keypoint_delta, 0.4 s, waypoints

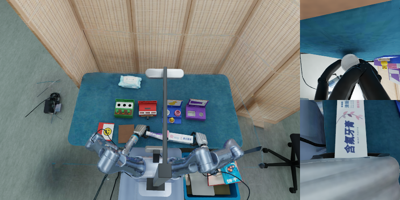R 326 1339 355, -65 76 10, 16 0 99, 56, tips -11 90 124, -25 134 144, -25 80 84, -39 82 69, -57 80 62. L -8 1344 409, 83 53 -15, 19 -2 98, 30, tips 27 93 116, 56 117 140, 46 80 85, 53 84 62, 67 80 48. Camera 1366, 0 88 47, 100 0 0

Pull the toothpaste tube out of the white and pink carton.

R547500514504502505501501492t500499501 L490480502498500486504500517t500500501i500500500
